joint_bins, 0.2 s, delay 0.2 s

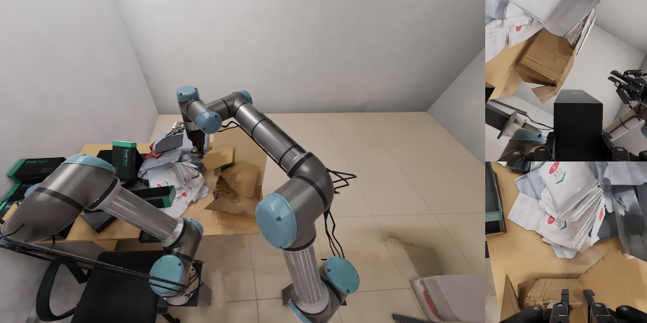R joints 128 -60 53 -83 -90 135, 472 234 326, -1 0 -100, 99 -13 -1, 18. L joints -13 -126 -90 -147 70 243, 294 555 212, 12 -99 5, 46 10 88, 49. Camera -120 53 987, 64 -1 -77, -1 -100 1

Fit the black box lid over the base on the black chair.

128 127 129 126 128 56 53 128 127 129 127 129 56 26
